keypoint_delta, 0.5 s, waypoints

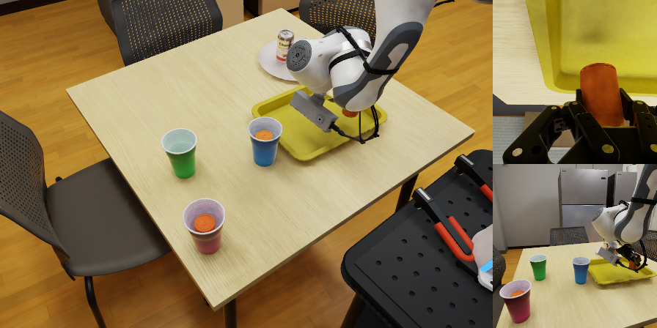R 292 754 889, 54 74 40, -61 1 79, 46. Camera 836, -1 75 66, 100 1 0

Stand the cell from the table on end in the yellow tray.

R497499515482492539531491475
